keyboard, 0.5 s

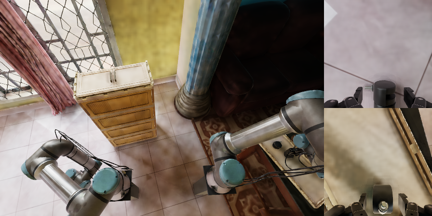R 872 1067 305, 0 100 0, -100 0 0, 57. L -686 1557 218, 0 100 0, 60 0 -80, 72. Camera 1628, 0 84 54, 100 0 0

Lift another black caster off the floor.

R> r41 x1 L> f21 x40
